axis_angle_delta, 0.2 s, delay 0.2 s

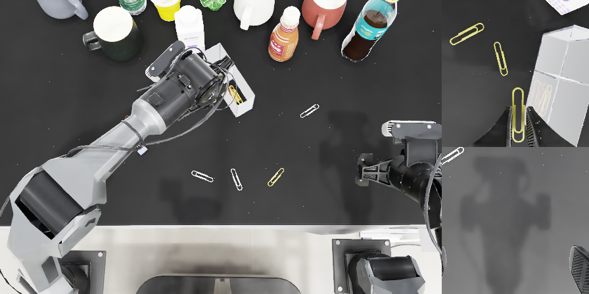R 197 -312 151, 41 -2 -91, -3 -100 1, 98. L 356 16 113, 28 -6 -96, 66 -72 23, 9. Camera 54 -5 893, 24 -1 -97, -3 -100 0

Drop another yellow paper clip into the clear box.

right position: 0.0 0.0 0.0; gripper: 9.8
left position: 1.8 -3.9 0.7; rotation: -0.08 -0.43 -0.90 8.6; gripper: 0.4
